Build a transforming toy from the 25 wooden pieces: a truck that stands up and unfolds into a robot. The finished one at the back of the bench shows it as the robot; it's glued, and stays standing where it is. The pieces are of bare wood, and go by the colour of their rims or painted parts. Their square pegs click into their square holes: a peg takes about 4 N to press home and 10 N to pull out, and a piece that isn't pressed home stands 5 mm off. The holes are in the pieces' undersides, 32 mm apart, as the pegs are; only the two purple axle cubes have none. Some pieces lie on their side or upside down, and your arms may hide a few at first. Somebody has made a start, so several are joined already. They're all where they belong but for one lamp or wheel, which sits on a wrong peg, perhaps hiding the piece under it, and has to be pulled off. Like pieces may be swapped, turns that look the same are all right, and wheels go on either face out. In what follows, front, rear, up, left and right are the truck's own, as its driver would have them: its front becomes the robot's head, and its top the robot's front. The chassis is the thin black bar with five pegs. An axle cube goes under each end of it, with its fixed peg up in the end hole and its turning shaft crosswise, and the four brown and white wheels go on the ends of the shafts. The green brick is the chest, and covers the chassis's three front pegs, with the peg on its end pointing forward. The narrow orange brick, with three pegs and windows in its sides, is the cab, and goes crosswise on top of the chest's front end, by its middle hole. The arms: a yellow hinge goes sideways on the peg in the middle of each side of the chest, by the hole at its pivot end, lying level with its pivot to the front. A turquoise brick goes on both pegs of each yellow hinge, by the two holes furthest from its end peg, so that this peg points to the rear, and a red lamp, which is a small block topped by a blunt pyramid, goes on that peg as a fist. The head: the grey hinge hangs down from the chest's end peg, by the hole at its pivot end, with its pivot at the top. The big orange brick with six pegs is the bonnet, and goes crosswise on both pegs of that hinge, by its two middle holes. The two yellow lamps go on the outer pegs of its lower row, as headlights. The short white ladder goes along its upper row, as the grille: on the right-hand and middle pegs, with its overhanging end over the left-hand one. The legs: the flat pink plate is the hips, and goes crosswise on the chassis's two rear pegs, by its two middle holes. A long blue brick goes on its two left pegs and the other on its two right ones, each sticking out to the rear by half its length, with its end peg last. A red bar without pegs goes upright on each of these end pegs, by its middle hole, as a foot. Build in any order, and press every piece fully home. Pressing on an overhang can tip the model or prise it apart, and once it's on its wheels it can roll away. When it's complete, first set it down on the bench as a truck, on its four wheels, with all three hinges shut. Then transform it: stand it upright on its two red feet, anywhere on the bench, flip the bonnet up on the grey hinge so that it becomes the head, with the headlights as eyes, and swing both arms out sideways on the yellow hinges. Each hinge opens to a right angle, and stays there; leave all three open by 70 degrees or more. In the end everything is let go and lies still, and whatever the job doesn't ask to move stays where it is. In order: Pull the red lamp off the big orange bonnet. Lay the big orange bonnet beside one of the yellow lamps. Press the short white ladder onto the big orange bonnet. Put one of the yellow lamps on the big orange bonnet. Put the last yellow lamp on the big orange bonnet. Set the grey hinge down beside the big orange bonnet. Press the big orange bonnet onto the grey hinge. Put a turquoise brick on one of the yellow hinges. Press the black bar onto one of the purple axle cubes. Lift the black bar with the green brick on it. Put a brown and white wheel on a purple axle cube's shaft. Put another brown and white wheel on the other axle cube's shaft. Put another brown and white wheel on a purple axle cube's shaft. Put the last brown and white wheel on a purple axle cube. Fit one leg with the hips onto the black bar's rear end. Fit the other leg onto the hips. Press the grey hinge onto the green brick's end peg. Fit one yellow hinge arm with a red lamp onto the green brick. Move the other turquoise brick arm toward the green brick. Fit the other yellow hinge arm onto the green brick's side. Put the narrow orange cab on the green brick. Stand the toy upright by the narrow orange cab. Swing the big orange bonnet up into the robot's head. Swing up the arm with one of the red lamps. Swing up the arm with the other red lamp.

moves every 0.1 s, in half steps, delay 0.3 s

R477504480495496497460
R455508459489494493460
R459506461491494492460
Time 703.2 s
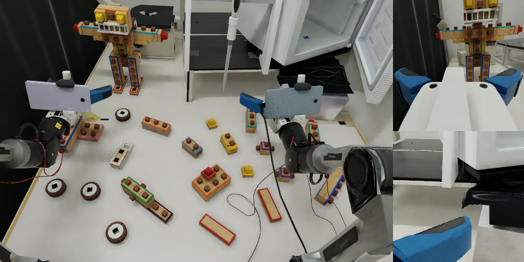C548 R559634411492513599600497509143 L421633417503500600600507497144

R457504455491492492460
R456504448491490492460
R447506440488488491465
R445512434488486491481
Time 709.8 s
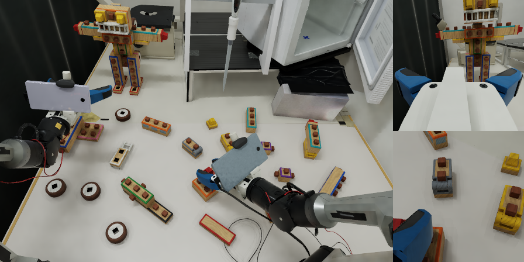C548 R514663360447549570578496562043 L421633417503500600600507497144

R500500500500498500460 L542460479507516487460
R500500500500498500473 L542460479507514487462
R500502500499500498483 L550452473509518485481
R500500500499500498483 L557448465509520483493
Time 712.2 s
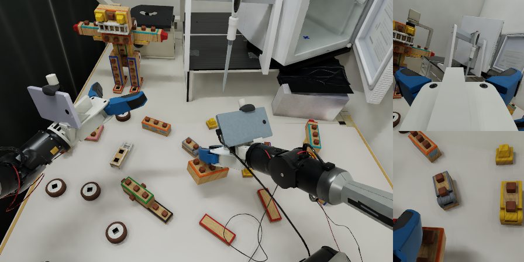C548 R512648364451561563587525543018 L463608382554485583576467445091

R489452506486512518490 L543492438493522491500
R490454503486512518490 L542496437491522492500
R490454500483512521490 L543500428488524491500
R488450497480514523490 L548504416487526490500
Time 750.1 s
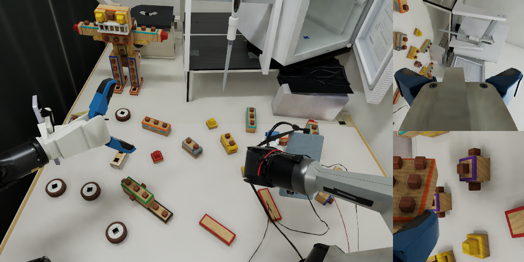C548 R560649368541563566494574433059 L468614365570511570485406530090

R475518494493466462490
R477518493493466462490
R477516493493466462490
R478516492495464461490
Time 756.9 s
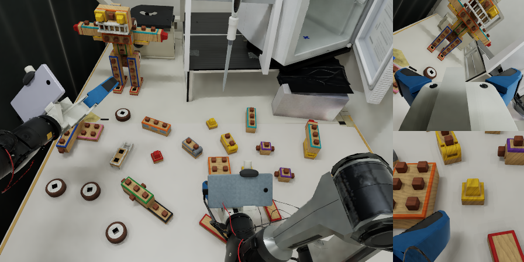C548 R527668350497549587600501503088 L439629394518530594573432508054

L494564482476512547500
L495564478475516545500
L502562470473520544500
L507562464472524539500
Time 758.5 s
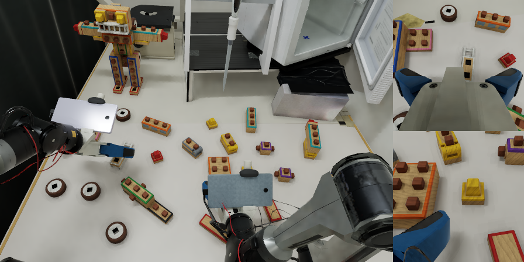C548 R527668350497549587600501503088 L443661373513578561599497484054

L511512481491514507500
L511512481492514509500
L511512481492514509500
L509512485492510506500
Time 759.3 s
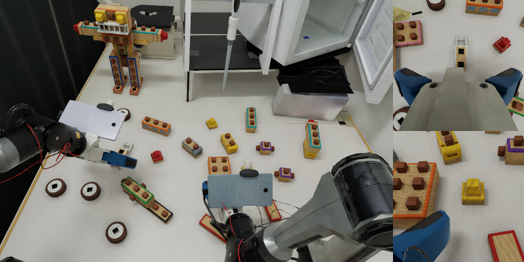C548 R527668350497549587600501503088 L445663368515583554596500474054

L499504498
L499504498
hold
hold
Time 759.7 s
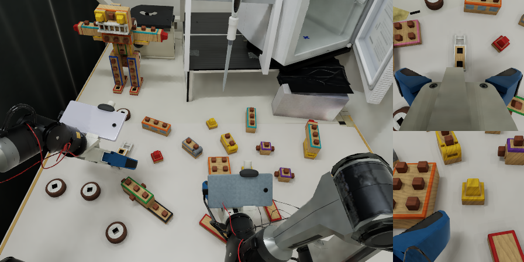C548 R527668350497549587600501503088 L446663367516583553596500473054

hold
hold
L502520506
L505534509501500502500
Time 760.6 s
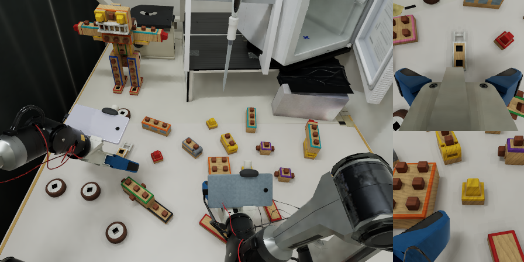C548 R527668350497549587600501503088 L446668368515584552596500472054

L502522509
L501520507
L499520508
L499518508
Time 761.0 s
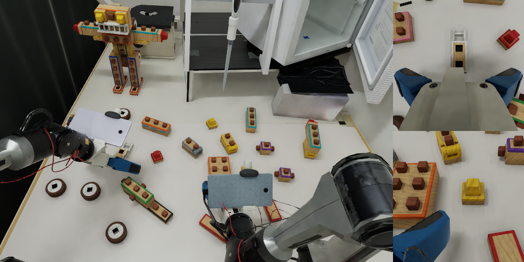C548 R527668350497549587600501503088 L447672369515584552596500472054

L498514507
L497508502
L496506501
L496504501
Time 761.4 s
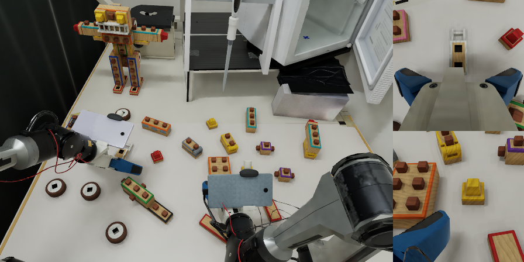C548 R527668350497549587600501503088 L448675370515584552596501471054

L496504501
L496504501
L496502501
hold
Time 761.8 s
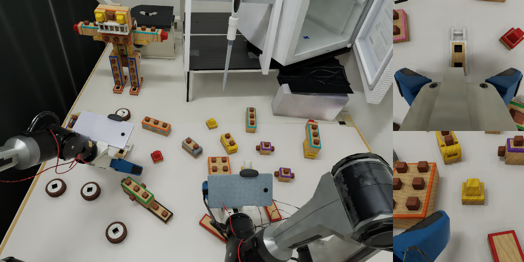C548 R527668350497549587600501503088 L448675370515584552596501471054

hold
hold
hold
R472486499499498508460 L500500500502500499460
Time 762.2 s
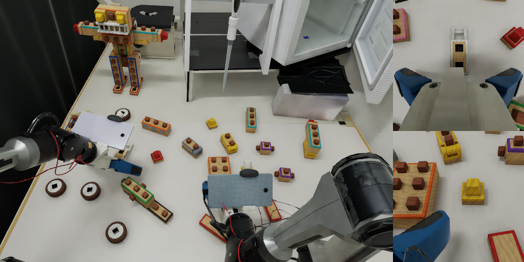C548 R527668350497549587600501503088 L447676370515584552596501471054

R446474499501496517460 L502500499502500499460
R449476500500496516475 L500498500502500499461
R446470499501496517494 L501498502500500500471
R437460501502496519500 L500498500500500500471
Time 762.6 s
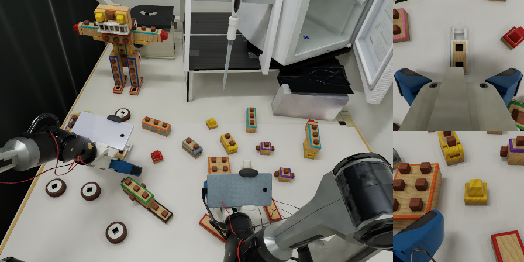C548 R524667350496549587600504503063 L447676370515584553596501471034

R426454500502494522500 L500498500500500500471
R424450504498496527500
R426448510496498531500
R438458508494496528500
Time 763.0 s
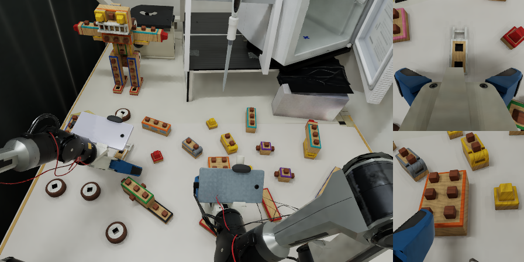C548 R516663350490549587599513504048 L447676370515584553596501471029

R446470519488500530500 L500474500
R451478528483502534500 L500450500
R457486539481506538500 L526442500492492486490
R465492543480506539500 L552448498482486474490
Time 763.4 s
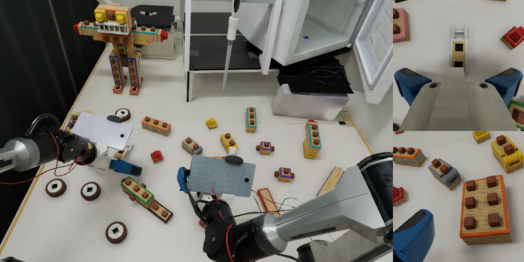C548 R504654351481548586595531503048 L447676370515584553596501471029

R476496547478508540500 L575462492476484466490
R483498549477508541500 L585474489472486461490
R488494550478508543500 L593480488471488459490
R491492550478508543500 L595478491472488458490
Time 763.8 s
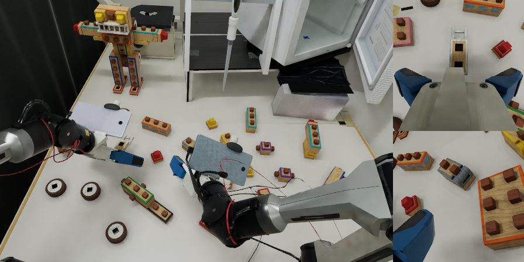C548 R499652358476553581587549494048 L451667371519584550597492477029

R489490531485504530500 L566484494481492472490
R493486531487504528500 L566482496481492472490
R498480537488506533500 L574476497480492468490
R499484531489504529500 L564478498483494472490
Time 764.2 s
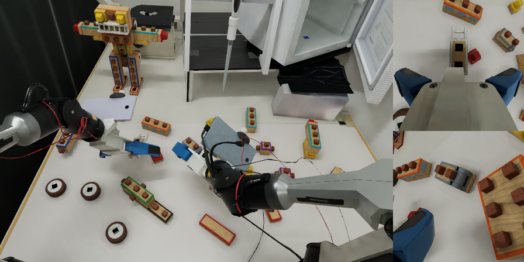C548 R500653366470557576574565480048 L464663371533585541594470487029

R502478532489504531500 L569472497482494471490
R507472535489504534500 L576468499481494466490
R505472529489504529500 L566474499482496471490
R509468528491504530500 L570468501482494468490
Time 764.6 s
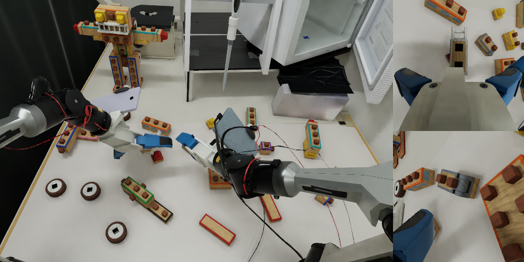C548 R501651371466558574564572473048 L473660371543583536590457493029

R518462532490506533500 L574462503480494465490
R515468526491504530500 L562466502482494471490
R521458527492504535500 L569460504481494466490
R529448528491504540500 L576452506478494462490
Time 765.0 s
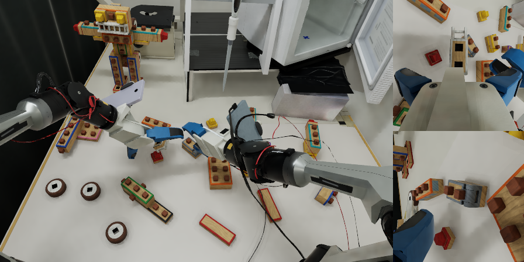C548 R504647378461556573549580465048 L484655372555577531581442501029

R545434528491506547500 L586444509475492456490
R554426526491506550500 L587440513474492454490
R554426514492504545500 L578440515475492456490
R552430502494502541500 L570444514476492460490
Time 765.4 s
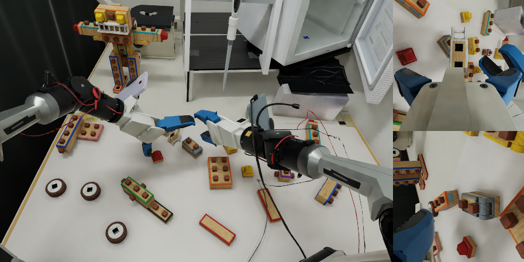C548 R510642383456552573534585460048 L493650373565570528571430509029

R542442495496500534500 L557450511480494465490
R543444489496500531500 L558444515479494463490
R547440486496500531500 L562436520478492459490
R530454487496500524500 L558430525477492457490
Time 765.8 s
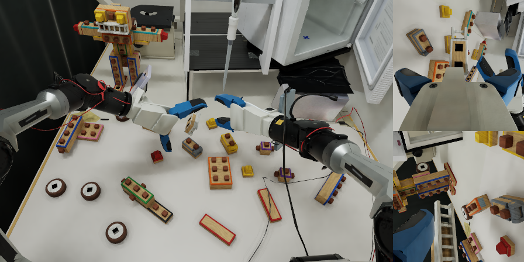C548 R522630388448542574507589454048 L506641377579556525551417523029

R507474487498496514500 L551434523479494460490
R494490489498496507500 L545442518481496466490
R490494490498494504500 L532458508486498476490
R494494492 L527464505488498479490
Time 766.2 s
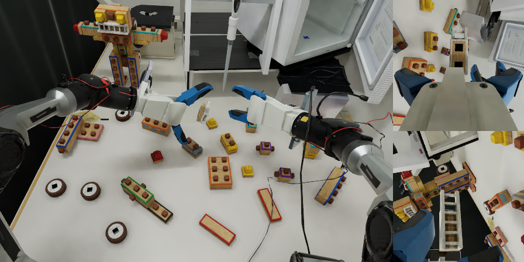C548 R531623388446536576494588453048 L512634382586544525536412532029

R495494494 L524466504490500480490
R496496495 L524466504490500480490
R496498498 L522468503491500482490
L520470502492500483490
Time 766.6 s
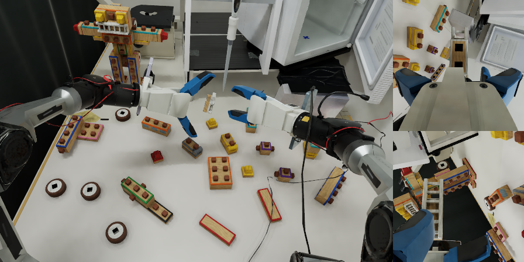C548 R530622387444536575493588453048 L517627386590534527522411539029

L521472501492502483490
L521472501492502483490
L520472500493502485490
L518476496494502489490
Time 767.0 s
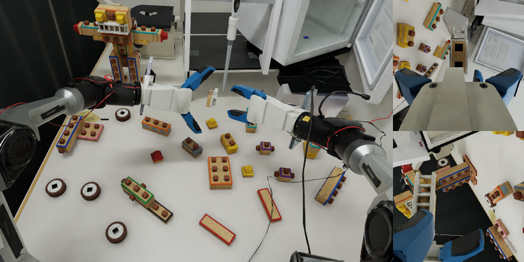C548 R529621386443535574493588453048 L518625388592529528515411543029

L515480493495504491490
L514484492497504492490
L511486491497504492490
L511486491495504494490
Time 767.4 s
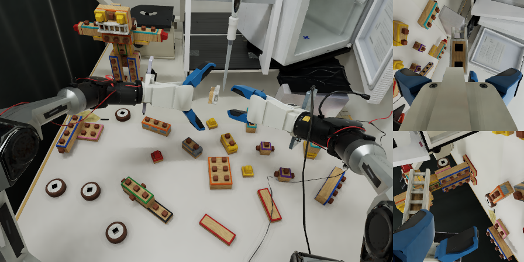C548 R529621386443535574493588453048 L519623389592526528511411545029

L511488491495504494490
L509490493496504495490
L506494495
L503496498
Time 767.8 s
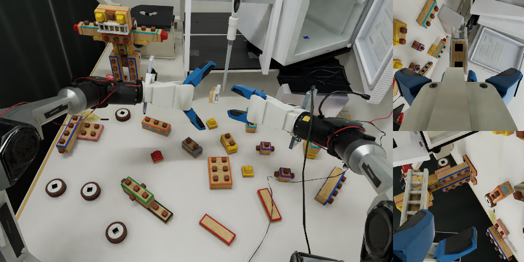C548 R529621386443535574493588453048 L520622389593525527510411545029

hold
hold
hold
hold
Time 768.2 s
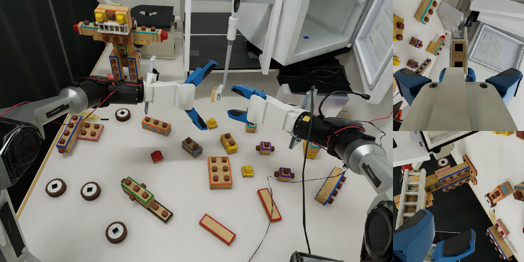C548 R529621386443535574493588453048 L521621388594524526510412546029

R487504510505500503500
R475508517508500507500
R478510517507500505500
R487514523
R492518522
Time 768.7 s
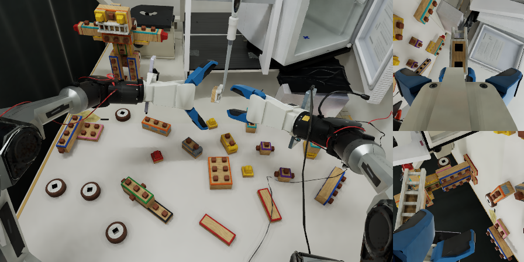C548 R528621387441533574492589454048 L521621388594523526509412546029

R495518522
R496512521501506502500
R499508521
R499506521
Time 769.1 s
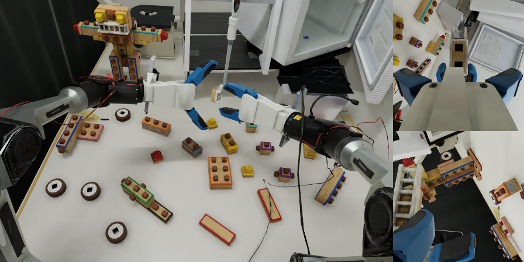C548 R524622390440531574491589456048 L521621388594523526509412546029

R498510520
R499508518
R504504515
R506502511
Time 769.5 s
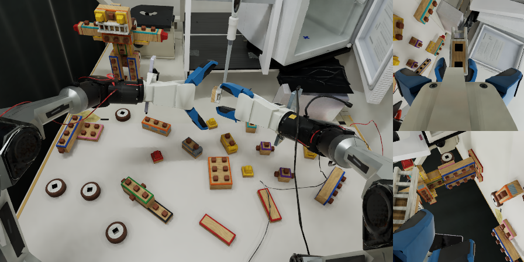C548 R522624392440530574490589456048 L521621388594523526509412546029

R506502508
R506502508
R508502507
R508502507
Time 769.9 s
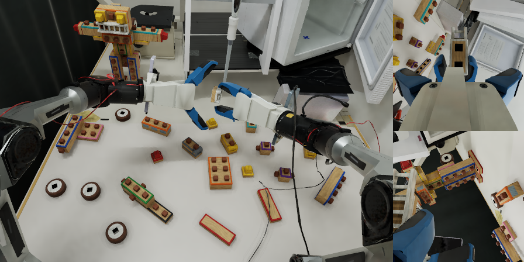C548 R521624393440530575490589456048 L521621388594523526509412546029

R507502505
R505502503
hold
hold
hold
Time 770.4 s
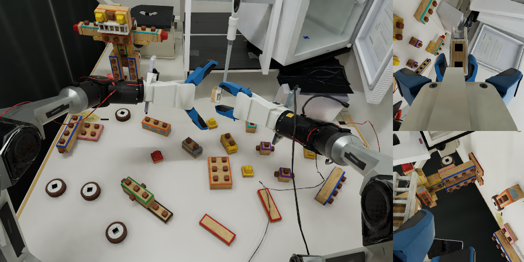C548 R522624394442530575489589456048 L521621388594523526509412546029

R500500500500498500460
R500500500500498500460
R496502498500498500468
R498504497499498498472
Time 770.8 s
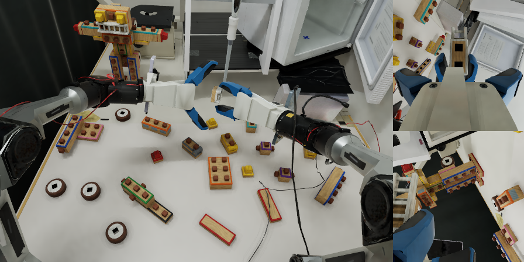C548 R522624394442530576489589456040 L521621388594524526510412546029

R498502497499498498472
R498502497498498501472
R498502497
R498502497
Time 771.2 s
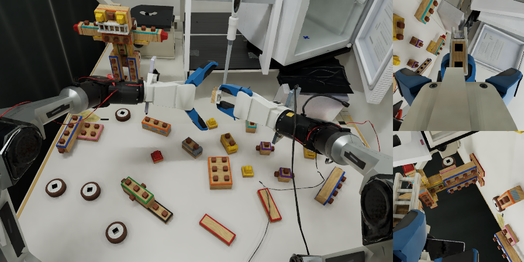C548 R522624394442530576489589457029 L521621388594524525510412546029

R498502497
R498502497
R498502497
hold
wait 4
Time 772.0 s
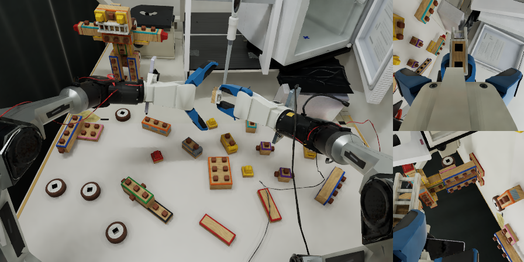C548 R522624394441530575489589456029 L521621388594524525510412546029

hold
L498498501500498500519
L500498500500498500519
L500498500500498500515
L500504500
R504496505 L500508500
R504496505 L502508499
R504496505 L500506497
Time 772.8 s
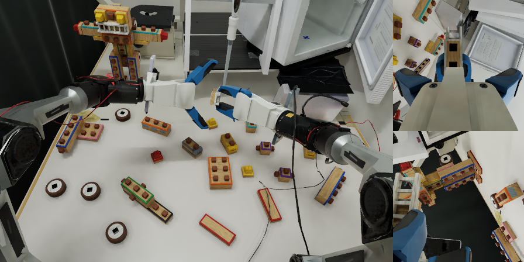C548 R522625394440530574490589456029 L521620388594523526509412546047

R505498503 L478500492
R504498505 L457494488
R502498503 L431496490498496507500
R502498503 L415502493496494511500
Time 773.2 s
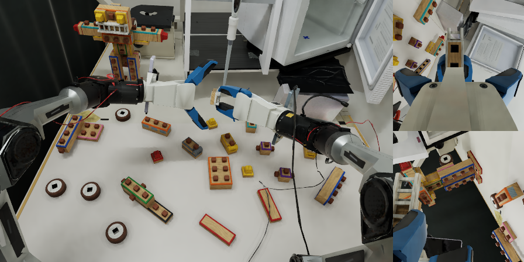C548 R522625394440530574490589456029 L521621388594523527509412547047

R504498502 L418508493494492515500
R497508502504502489490 L420516492492490516500
R488518504508500478490 L417522491489488519500
R484524502509500473490 L415524496488486517500
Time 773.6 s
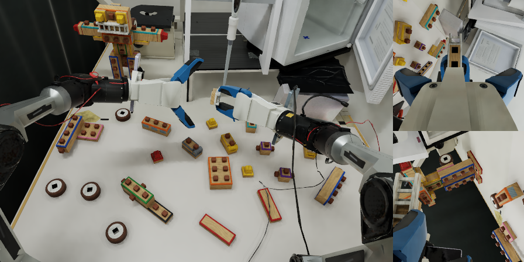C548 R522625394440530574490589456029 L510619388591527531510412547047

R480528498511498466490 L411526496489482519500
R479534496512496460490 L411526496488482520500
R486522496509498470490 L438522495491486515500
R489522493509498470490 L464516500493492508500
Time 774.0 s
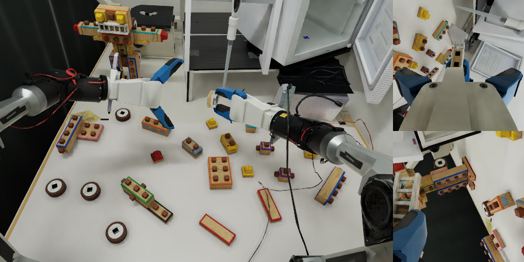C548 R520628394444534575500591459029 L496621388586536536513415552047

R486524488510496464490 L486512501
R488530484512494457490 L491510502
R487532480513492455490 L492510503
R490532477511492453490 L492508503
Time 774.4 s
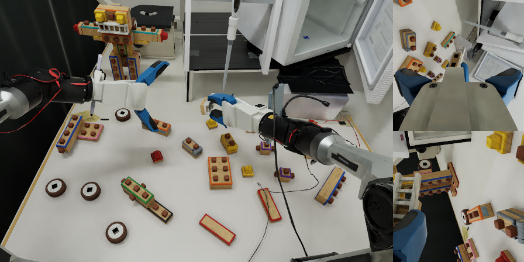C548 R516633393449541576518591463029 L488623387581542540515418555047

R493532475510492454490 L494508502
R498530471509492453490 L497506500
R501528472509490453490
R505526468509490453490
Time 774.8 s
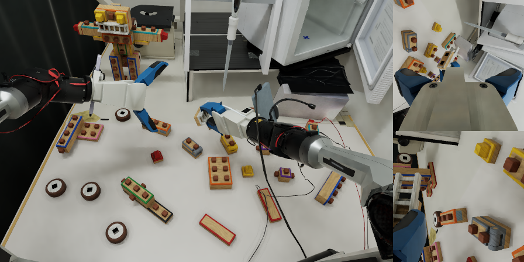C548 R513640390456549575542585469029 L487623387581543541515419556047

R508526465509488453490
R512524463507488454490
R515522460506488452490
R519520460504488453490
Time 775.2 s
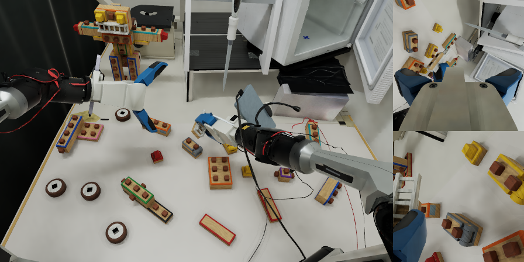C548 R512645385465557575565572476029 L487623387580543541516419556047

R522518457504488453490
R528516458504488453490
R529514457504486453490
R534512456503486452490
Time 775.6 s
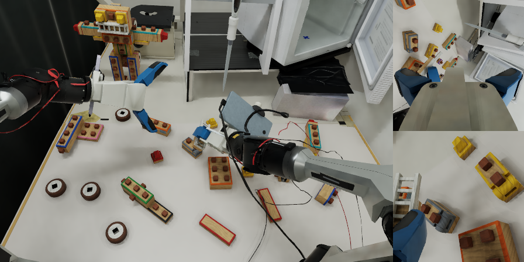C548 R512650378474563573583554483029 L487623387580543541516419556047

R537512456503486452490
R538510458503486455490
R537506463502488460490
R532504470501490466490
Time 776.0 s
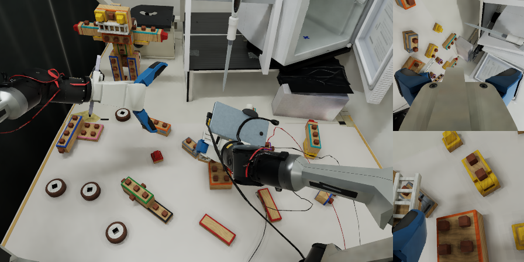C548 R515653370484568572595531492029 L487624387580544541516419556047

R527506479500494474490
R523510487501496482490
R518512494502496486490
R516516495503496488490
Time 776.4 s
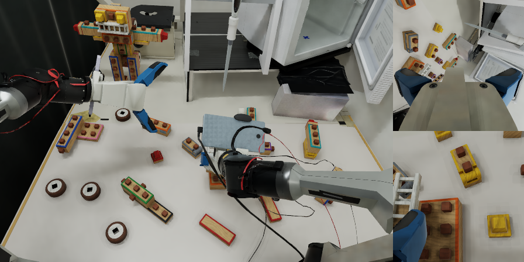C548 R519655364493571570599511499029 L487624387580544541516419556047

R515516496503496488490
R516514498503496488490
R514510502504498489490
R512504503504498492490
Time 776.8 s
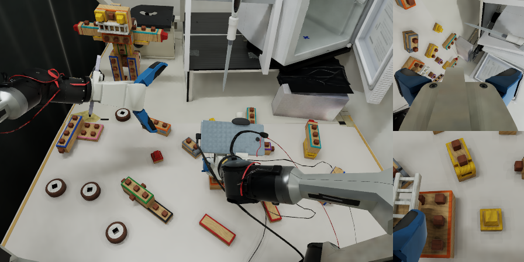C548 R521657361495572570600506501029 L487624387580544541516419556047

R511500507504498492490
R511498507504498492490
R511498507505498493490
R509498508505498493490
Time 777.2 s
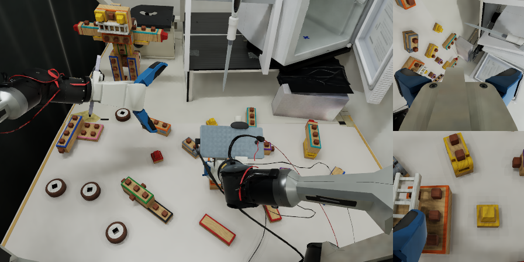C548 R521659360496572569600504502029 L487624387580544541516419556047

R507498505503500495490
R505498503
hold
hold
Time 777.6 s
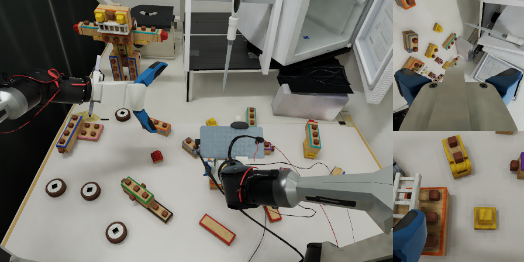C548 R522659361497571570600501502029 L487624387580544541516419556047

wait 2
R494504499500500497490
R490508497499498493490
R490506497501498494490
R487504500501498494490
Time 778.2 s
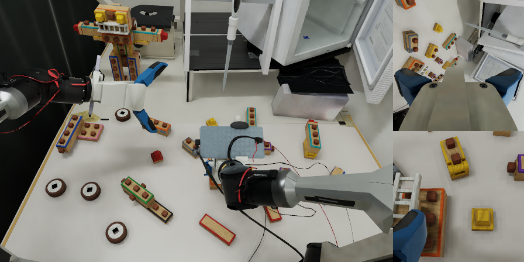C548 R523659361499571571600500502029 L487624387580544541516419556047

R487506500502500493490
R487506500
R490506497
R493506498
